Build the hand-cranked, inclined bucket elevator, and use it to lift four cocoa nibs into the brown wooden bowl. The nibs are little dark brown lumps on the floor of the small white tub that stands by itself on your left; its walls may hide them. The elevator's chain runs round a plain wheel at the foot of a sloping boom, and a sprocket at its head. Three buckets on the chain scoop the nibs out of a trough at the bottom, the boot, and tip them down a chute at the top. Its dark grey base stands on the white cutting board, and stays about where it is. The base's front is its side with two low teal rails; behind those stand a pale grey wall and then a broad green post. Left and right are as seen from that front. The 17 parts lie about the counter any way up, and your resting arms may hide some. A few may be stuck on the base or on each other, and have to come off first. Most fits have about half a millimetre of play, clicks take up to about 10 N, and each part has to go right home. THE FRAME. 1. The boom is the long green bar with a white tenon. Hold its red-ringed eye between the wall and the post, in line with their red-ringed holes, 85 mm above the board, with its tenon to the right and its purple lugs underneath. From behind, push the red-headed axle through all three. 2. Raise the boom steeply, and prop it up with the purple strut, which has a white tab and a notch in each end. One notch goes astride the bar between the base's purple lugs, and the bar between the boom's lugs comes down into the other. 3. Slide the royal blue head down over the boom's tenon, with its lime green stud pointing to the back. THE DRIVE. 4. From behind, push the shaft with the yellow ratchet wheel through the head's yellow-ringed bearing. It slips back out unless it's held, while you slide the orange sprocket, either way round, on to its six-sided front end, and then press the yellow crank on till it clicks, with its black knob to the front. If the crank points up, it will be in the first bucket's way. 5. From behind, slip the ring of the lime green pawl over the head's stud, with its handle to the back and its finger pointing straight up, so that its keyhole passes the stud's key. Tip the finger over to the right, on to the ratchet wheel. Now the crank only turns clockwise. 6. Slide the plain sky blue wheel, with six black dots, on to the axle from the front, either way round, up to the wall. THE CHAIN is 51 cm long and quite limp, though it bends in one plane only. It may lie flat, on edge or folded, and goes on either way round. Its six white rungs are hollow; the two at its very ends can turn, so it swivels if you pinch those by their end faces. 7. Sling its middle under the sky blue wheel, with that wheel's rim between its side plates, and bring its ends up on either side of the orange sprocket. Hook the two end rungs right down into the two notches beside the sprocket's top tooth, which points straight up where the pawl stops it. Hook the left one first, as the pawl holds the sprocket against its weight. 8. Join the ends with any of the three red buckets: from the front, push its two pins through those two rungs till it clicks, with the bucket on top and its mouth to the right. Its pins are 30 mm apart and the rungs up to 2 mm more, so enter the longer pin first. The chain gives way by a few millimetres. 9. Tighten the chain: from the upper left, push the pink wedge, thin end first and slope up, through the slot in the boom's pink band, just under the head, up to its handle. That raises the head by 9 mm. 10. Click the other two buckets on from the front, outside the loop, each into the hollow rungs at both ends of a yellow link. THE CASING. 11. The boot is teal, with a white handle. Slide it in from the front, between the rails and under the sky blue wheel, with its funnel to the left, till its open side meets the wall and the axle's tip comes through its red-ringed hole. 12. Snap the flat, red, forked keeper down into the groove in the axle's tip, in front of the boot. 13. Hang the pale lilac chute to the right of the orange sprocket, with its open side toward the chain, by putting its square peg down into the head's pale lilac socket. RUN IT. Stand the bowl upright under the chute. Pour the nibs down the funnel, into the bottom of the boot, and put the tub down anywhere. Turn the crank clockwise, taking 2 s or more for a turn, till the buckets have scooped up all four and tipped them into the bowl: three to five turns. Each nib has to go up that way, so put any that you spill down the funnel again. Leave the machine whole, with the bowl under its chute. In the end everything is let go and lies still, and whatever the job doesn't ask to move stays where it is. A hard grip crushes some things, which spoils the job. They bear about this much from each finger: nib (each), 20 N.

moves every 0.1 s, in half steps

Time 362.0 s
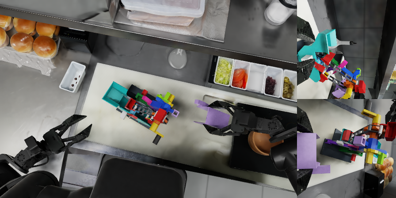C576 R555736292422557527525488596067e615666196 L446733287581514557558496419037e369664206

R491486477503504516490
R490486475503504516490
R494492483502504510490
R494492483503504512490
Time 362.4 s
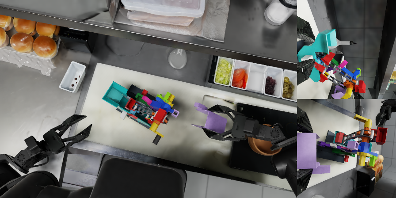C576 R553733288418548531528488595067e615664193 L446733287581514557558496419037e369664206

R490484482505504515490
R491486477503504516490
R489486476503504516490
R492492483503502512490
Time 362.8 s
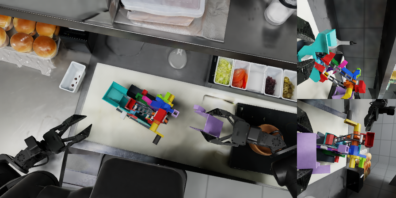C576 R551729285414538534532488594067e615664190 L446733287581514557558496419037e369664206

R492492483503502512490
R488484484503504516490
R487484480504506518490
R487484478503506516490
